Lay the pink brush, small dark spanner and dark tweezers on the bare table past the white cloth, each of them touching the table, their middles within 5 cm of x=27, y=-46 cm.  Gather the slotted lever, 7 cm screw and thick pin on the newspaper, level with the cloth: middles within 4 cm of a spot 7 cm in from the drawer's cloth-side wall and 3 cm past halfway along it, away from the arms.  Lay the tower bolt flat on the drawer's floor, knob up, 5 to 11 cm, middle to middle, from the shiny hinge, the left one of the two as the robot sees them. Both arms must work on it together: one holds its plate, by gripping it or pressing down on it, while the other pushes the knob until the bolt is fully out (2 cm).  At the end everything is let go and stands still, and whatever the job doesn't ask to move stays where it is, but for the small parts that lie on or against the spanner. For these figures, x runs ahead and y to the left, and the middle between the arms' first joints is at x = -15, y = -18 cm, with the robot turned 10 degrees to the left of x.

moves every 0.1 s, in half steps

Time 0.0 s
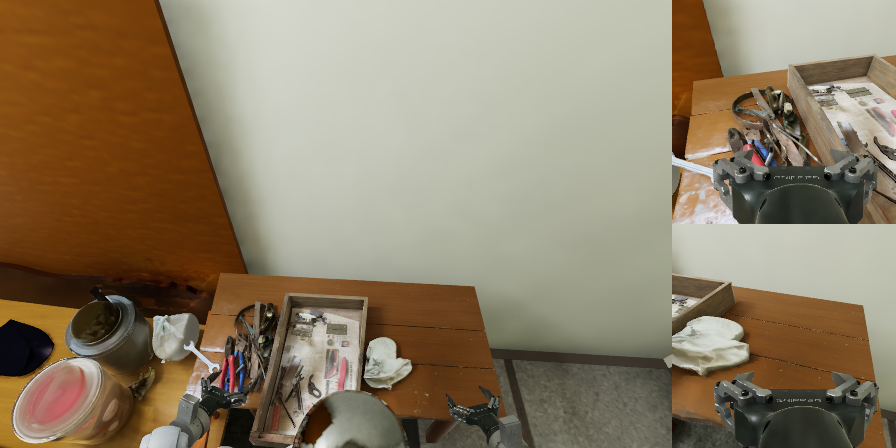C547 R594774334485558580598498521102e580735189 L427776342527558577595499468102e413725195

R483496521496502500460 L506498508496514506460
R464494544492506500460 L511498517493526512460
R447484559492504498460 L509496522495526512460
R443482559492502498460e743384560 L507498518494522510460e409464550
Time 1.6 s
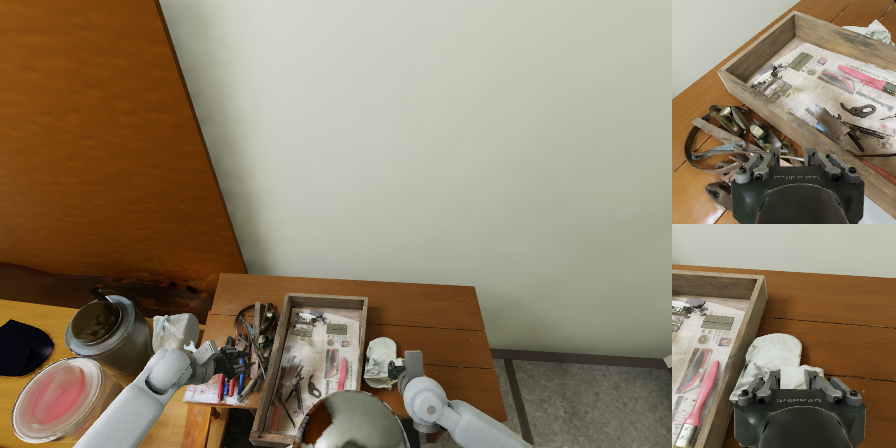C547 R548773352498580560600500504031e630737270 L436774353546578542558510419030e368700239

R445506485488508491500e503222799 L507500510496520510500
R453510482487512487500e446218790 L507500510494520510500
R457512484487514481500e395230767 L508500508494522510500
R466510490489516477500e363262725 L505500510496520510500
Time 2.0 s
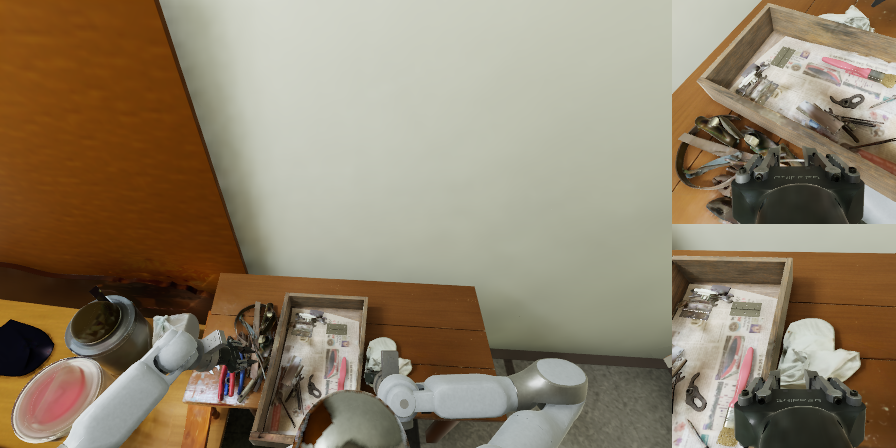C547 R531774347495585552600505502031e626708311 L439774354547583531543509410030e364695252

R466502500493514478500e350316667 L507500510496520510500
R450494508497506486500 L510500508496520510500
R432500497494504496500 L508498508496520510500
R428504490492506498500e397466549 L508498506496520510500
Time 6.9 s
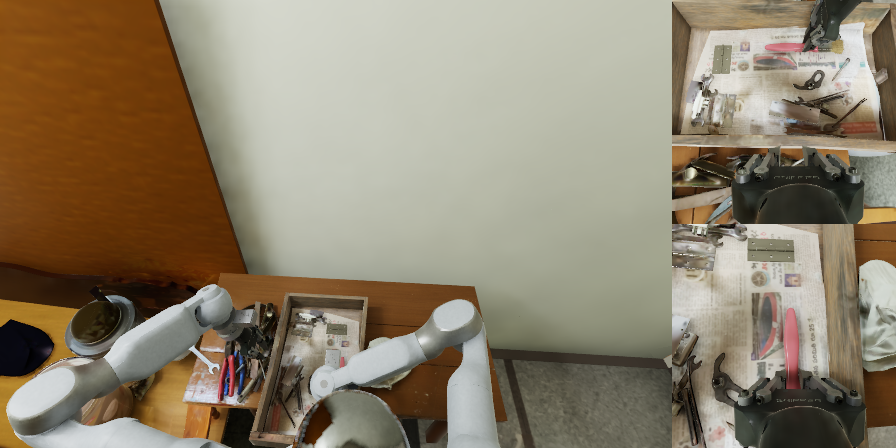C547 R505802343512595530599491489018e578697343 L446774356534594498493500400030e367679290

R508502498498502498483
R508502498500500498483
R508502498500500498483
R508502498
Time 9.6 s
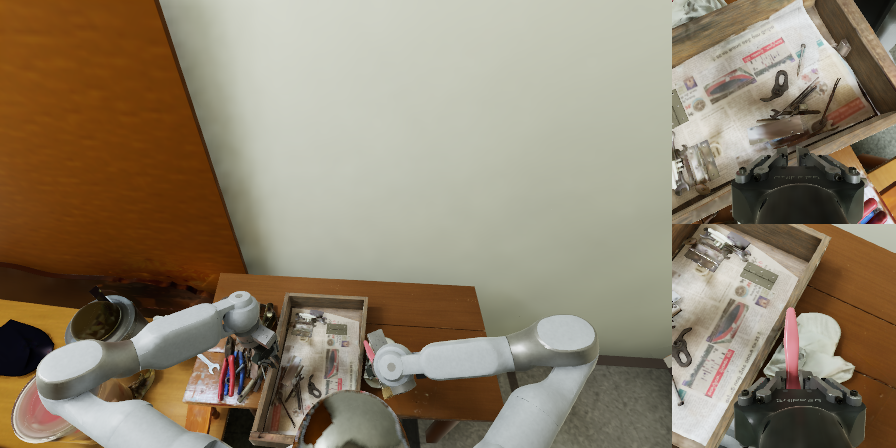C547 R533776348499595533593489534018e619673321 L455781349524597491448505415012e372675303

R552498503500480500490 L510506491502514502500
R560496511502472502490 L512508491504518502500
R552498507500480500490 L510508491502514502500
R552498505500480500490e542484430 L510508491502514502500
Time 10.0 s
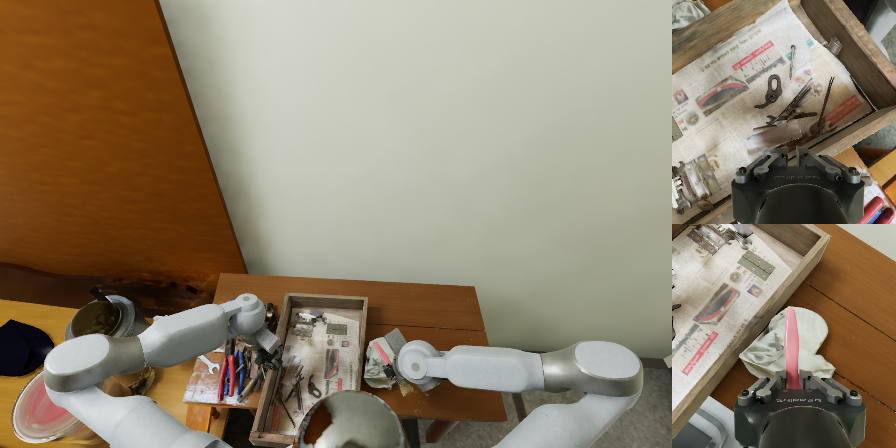C547 R545776349493595532585489551018e632672305 L457783347521597489439505421012e374674307

R560496509500470502490e542468416 L512510491504518504500
R558498509500482500490 L512508491502514502500
R559498513500482498490 L513506489502514502500
R562498511500470500490e496410450 L512508491504518502500
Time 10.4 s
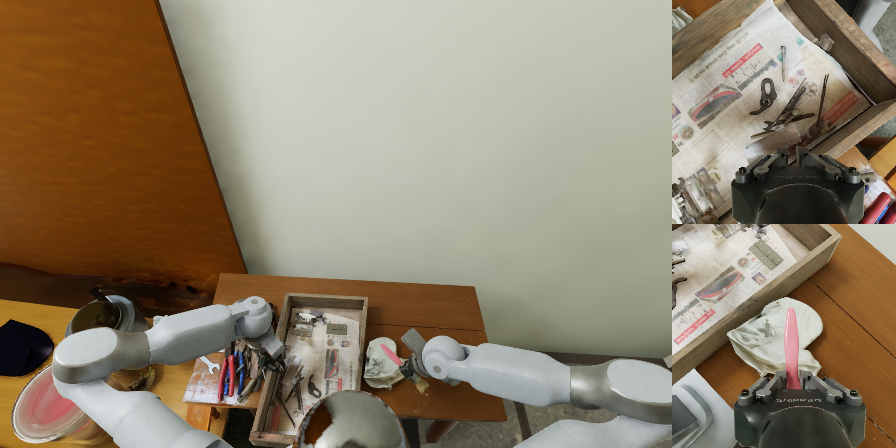C547 R553777350486595529576491565018e637665293 L459784346518598489432504427012e376674310

R563494515502480498490 L512506491502514500500
R561496513500482498490 L512510491502514502500
R564496511500472500490e511482448 L515512489502518504500
R555496515502482500490e500472466 L515508489502514502500
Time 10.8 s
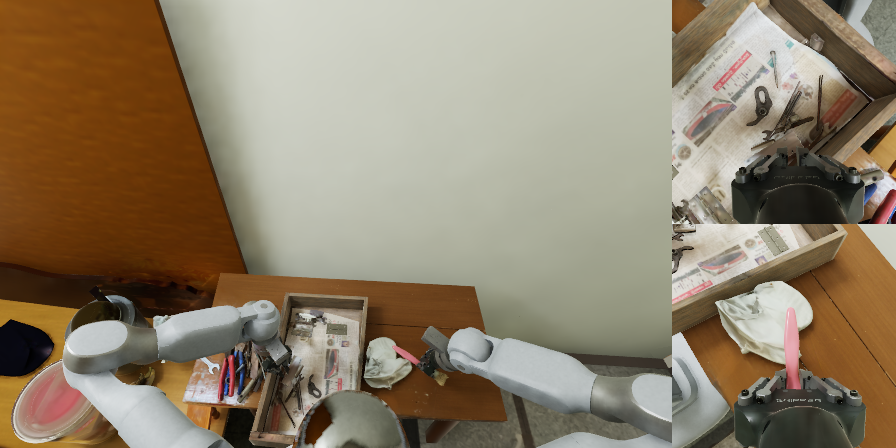C547 R567776352481595526560490579018e638656282 L462786343515598488423504436012e380673314

R557496515502482500490 L515510489502514502500
R565498513500472498490 L519514485502518502500
R557498515500482498490e486464491 L517512485502514500500
R557496515502480500490e482460497 L513510487502514502500
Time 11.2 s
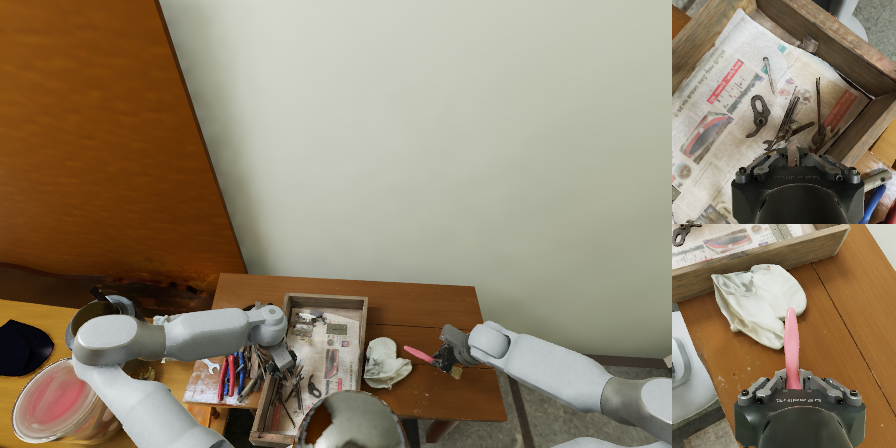C547 R577776354477595523546490588018e637651279 L464789341512599488417504445012e382673318

R568496511500470498490 L515512487504518502500
R561498515500480498490 L513508489502514502500
R557498517502478498490 L513510489502516502500
R563500513500470500490 L514512491504520502500
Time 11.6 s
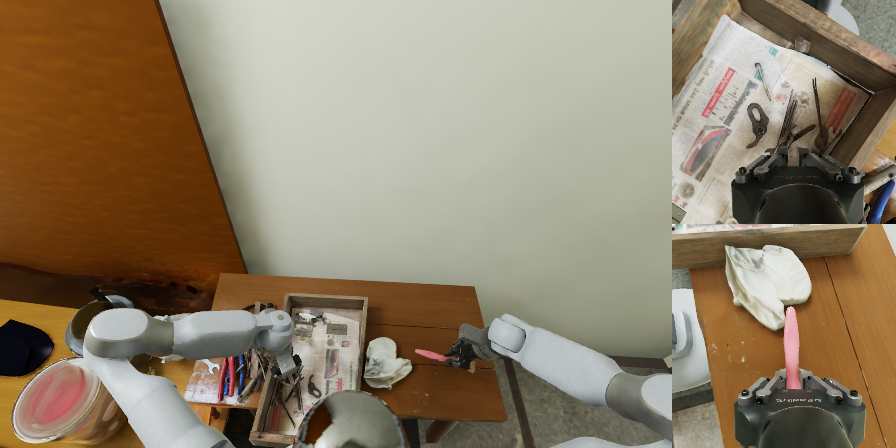C547 R587776355473595518530490595018e636647278 L466790340509599489412503453012e385672322

R553500513500482498490e508514494 L511508489502514502500
R541526512502488498490e514530505 L508506490502514502500
R530550507502486502490 L508508492502518502500
R526544503498492500490 L508506492500514502500
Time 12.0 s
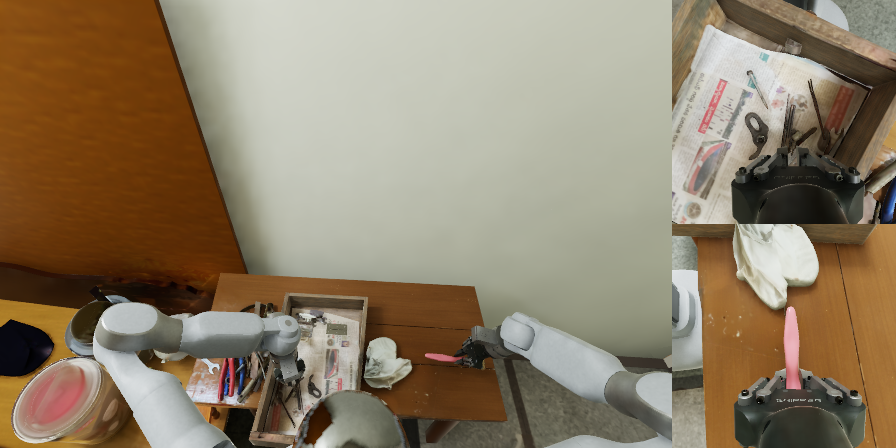C547 R597783356471595515517490598018e637652281 L468792338506599489406502465012e389672325

R512546505 L506506496502510502500
R500552508 L504506498504512502500
R500558500e505536524 L502506494502512500500
R498546502e505532518 L504504494500510500500
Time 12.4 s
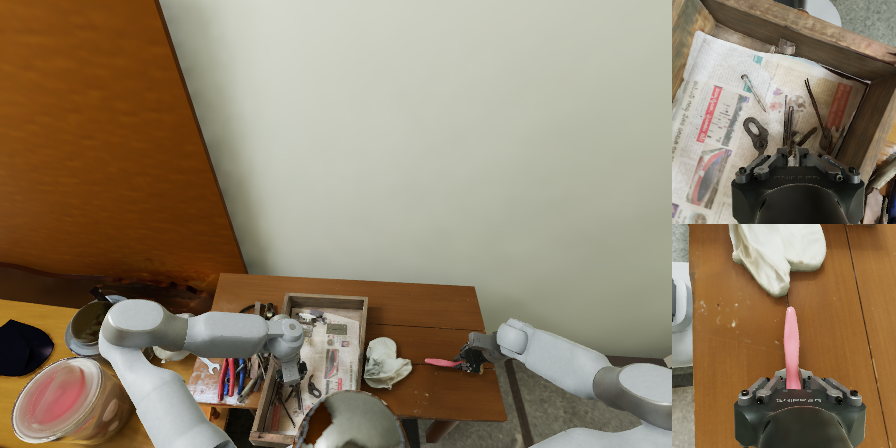C547 R598793357472595514516490598018e637657286 L469794337504599490404501472012e391672327

R498524504 L502502498
R498518504 L502502500502506500500
R498520506 L502502502502508500500
R498522502 L504502498502508500500
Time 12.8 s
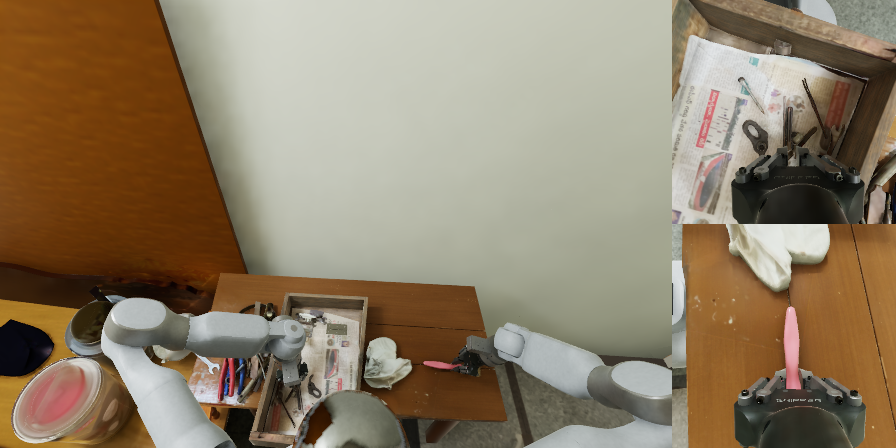C547 R598799356471595514517490598018e638660288 L469794337503600491403501477012e392672328

R498516504 L502502498
R498512506 L502502496500504500500
R498508506 L502502498500504500500
R498508506 L502502500502504500500
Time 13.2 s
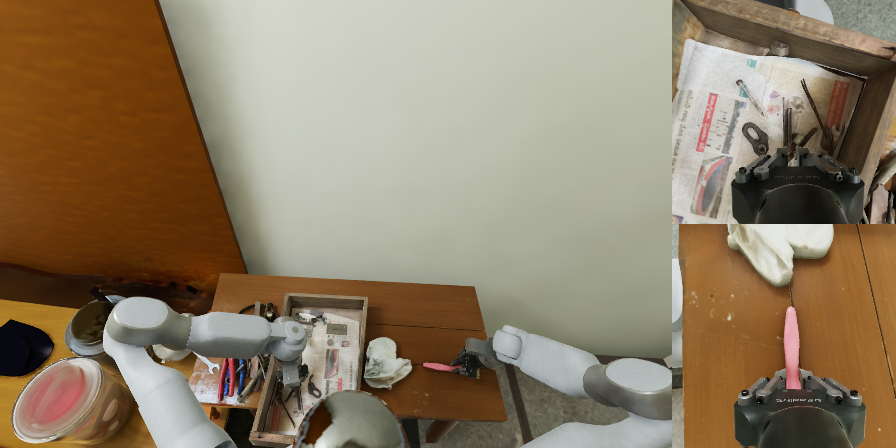C547 R599802356472595514517491598018e637662290 L469794337502600491402501480012e393672329

R496508506 L502502502502504502500
R496508504
R496506504 L500502500500504500500
R498500506
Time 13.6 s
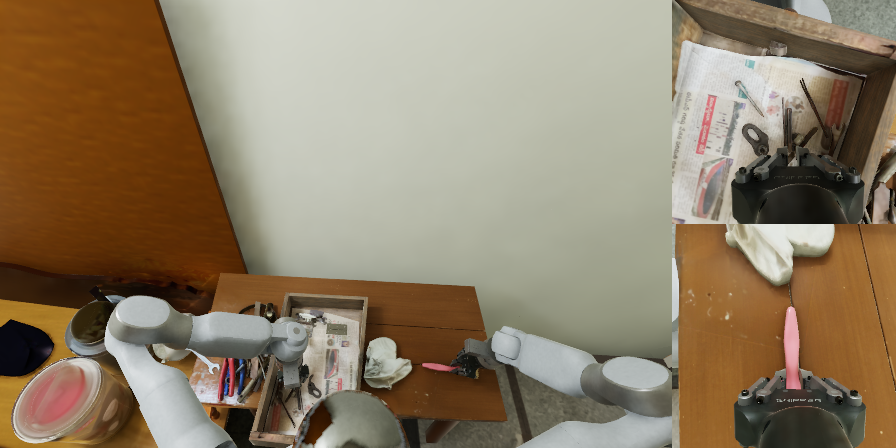C547 R598803357471595514517490598018e637662291 L470795337502600491402500482012e393672329

hold
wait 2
R498500502500498500514 L503508484
R498500502500498500513 L505514470
R498500500500500500511 L505510472
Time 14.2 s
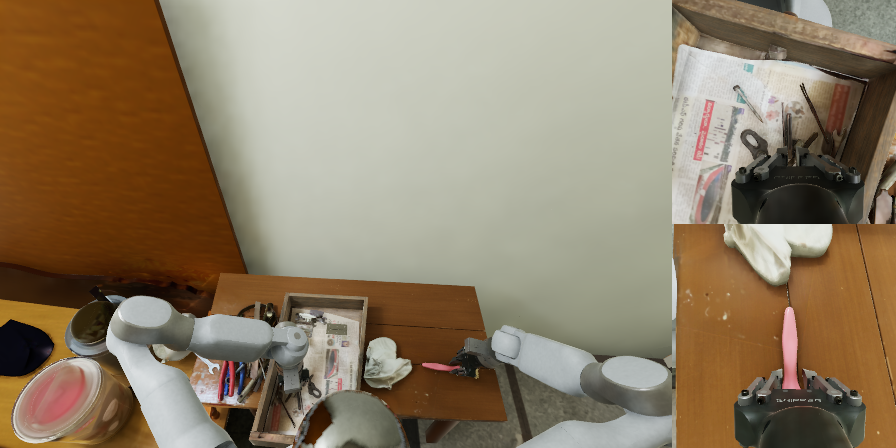C547 R598803358471595515516490598027e637662292 L470796335502600492402500482012e394672330

R498502496 L503508478
R498502496 L503510480500498500500
R498502496 L503512476
R498502496 L505510482
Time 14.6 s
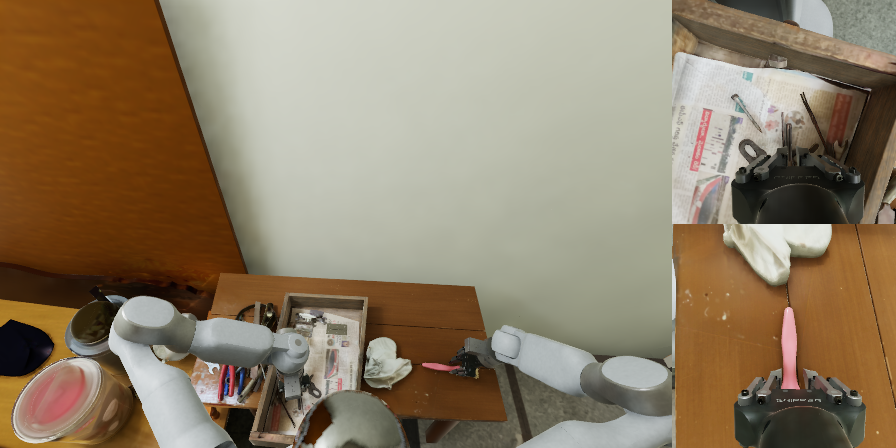C547 R598803358471595515517490598029e637662292 L471798331502600492402500481012e394674331

R498502496 L503510488
R498502496 L500510494
R498502496 L500510496
R498502496 L500510498
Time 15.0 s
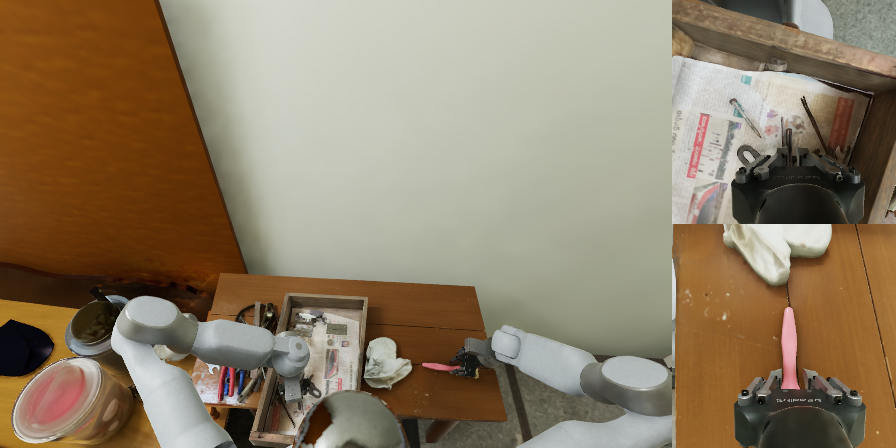C547 R598803358471595515517490598029e637662292 L471800330502600491402500481012e395675331

R498502496 L500512498
R498502496 L500508500
R498502496
R498502496
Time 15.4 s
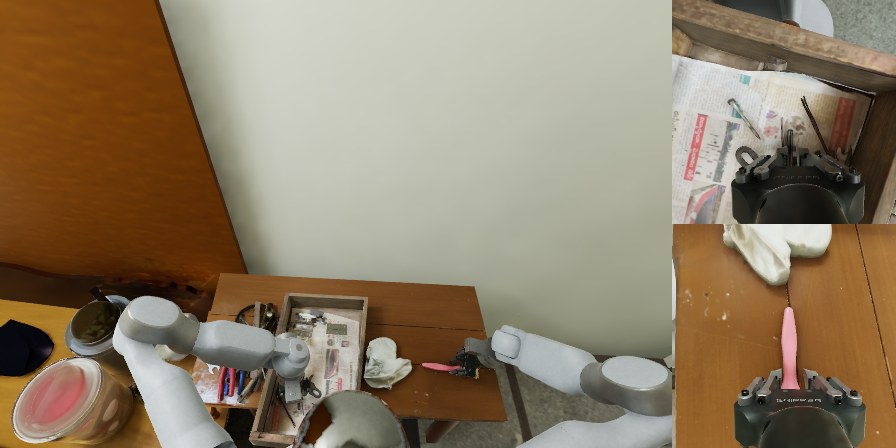C547 R598803358471595515517490598029e637662292 L471802329502600491402500481012e395676332

R498502496
R498502496
R498502496
R498502496
R498502496
R498502496
R498502496 L500500500500500500488
R498502496 L500500500500500500488
R498502496 L500500500500500500493
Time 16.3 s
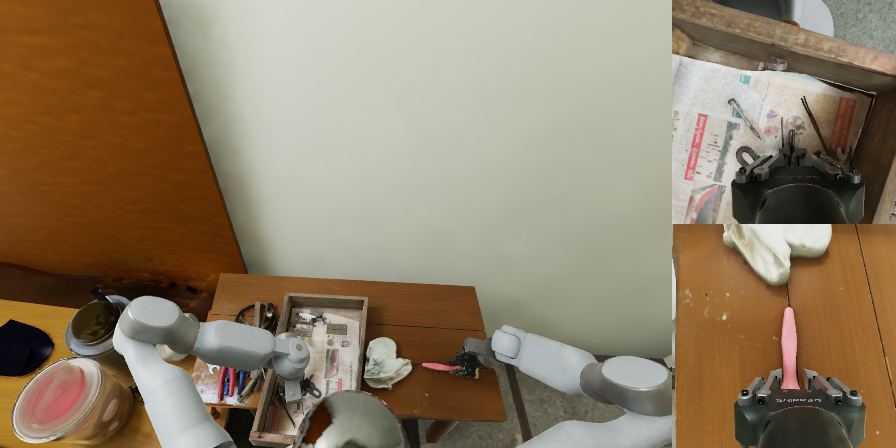C547 R598803358471595515517490598029e637662291 L471802329502600491402500481008e396675332

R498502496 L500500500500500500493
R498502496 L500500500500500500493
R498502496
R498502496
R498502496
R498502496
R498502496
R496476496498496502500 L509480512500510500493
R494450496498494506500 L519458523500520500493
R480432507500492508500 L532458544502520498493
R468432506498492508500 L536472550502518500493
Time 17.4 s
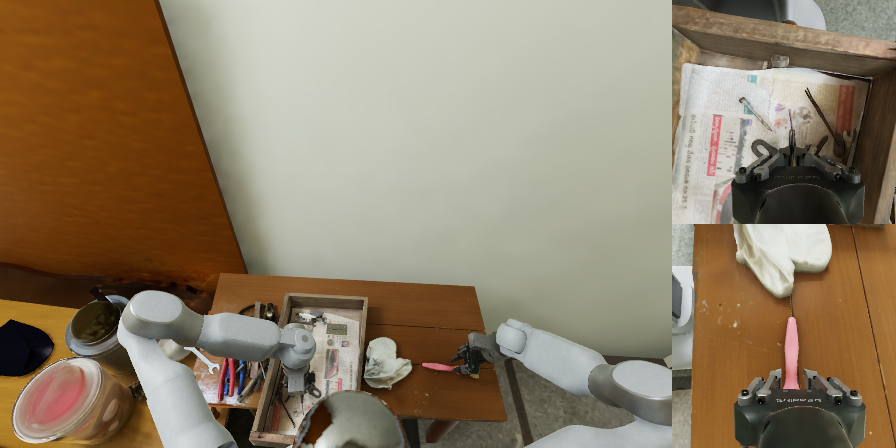C547 R597795356468594512514493599029e637659288 L474796333501600491400500492008e398672333

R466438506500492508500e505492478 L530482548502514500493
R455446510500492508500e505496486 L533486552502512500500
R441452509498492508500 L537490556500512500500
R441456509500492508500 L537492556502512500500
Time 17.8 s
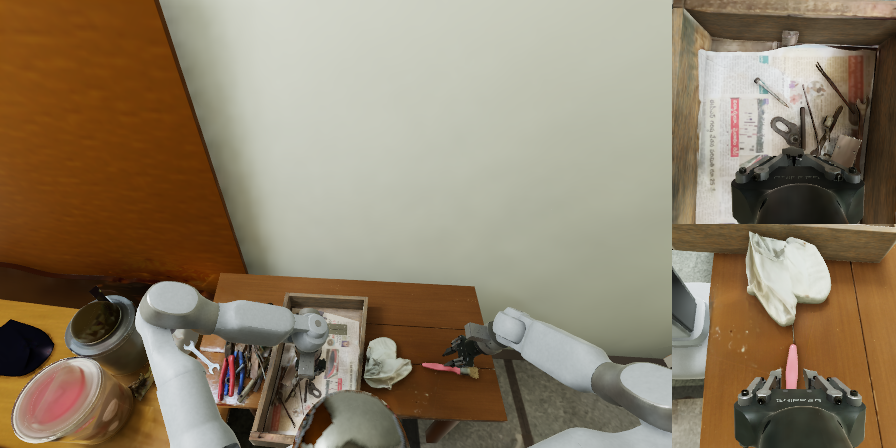C547 R587784357462592507509496600029e637657286 L483793344500600491400500504000e406670338

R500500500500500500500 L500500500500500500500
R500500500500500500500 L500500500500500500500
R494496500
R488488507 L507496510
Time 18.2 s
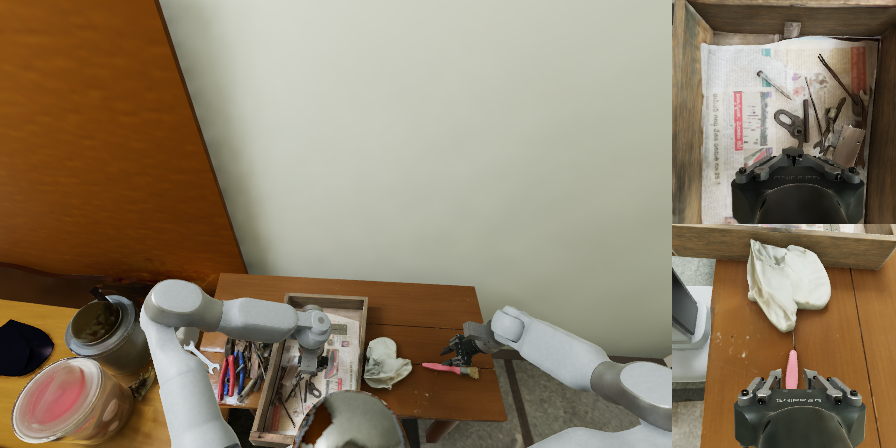C547 R586783357461592507509496600029e637657286 L483793346500600492400500505000e408670339

R496494504
R496496502
R496496502
R496496502 L485504473500498500514
R498496504 L474508453500496500514
L476508451498498500513
